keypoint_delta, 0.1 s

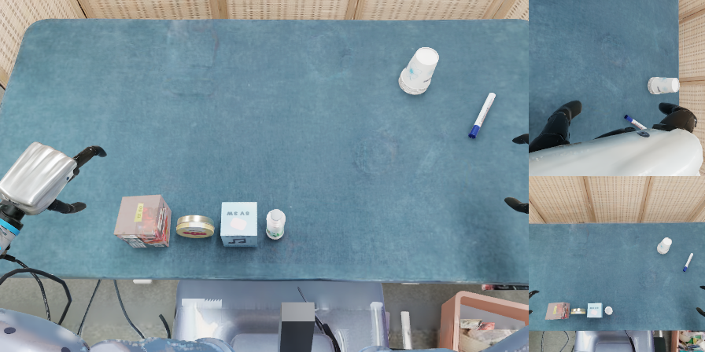R 418 637 286, -39 76 53, 0 -57 82, 91, tips -2 79 136, -9 155 141, -21 78 98, -34 85 78, -49 82 68. L -306 675 289, 36 88 31, 42 -45 79, 89, tips -11 74 138, -1 150 142, 12 81 93, 28 85 80, 45 83 72. Camera 876, 0 91 40, 100 0 0

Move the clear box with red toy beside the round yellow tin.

done
